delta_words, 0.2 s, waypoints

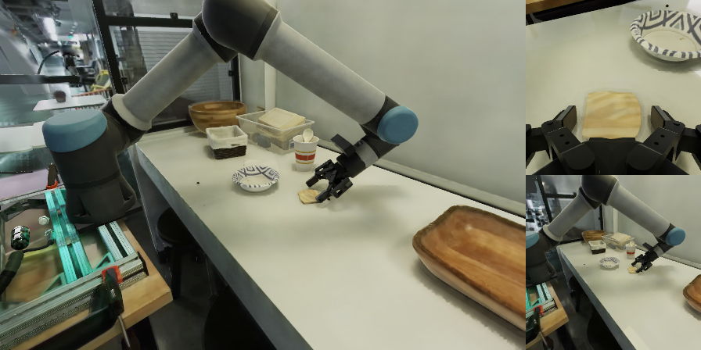R 141 375 651, -78 62 -10, -13 -1 99, 85. Camera 395, -1 44 90, 100 2 0

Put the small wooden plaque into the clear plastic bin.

R left 1 down 2 tipaway 0 open 1
